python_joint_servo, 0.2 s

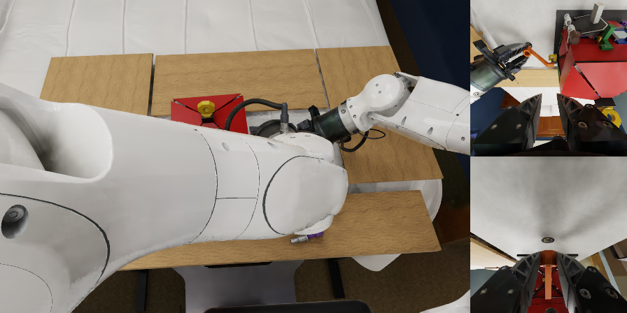R joints 18 -44 -49 -83 -112 9 -52, 437 -115 73, -3 70 -71, -100 -4 0, 26. L joints -67 -94 37 -121 -23 23 -43, 396 -38 240, 73 4 -68, -6 100 -1, 25. Camera 89 34 735, 44 -2 -90, -4 -100 0
right.servo_j([0.312, -0.766, -0.859, -1.442, -1.952, 0.158, -0.902])
right.gripper.move(0.026)
left.servo_j([-1.168, -1.643, 0.646, -2.109, -0.405, 0.407, -0.745])
left.gripper.move(0.025)

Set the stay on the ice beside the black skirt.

right.servo_j([0.300, -0.770, -0.860, -1.436, -1.954, 0.164, -0.894])
right.gripper.move(0.000)
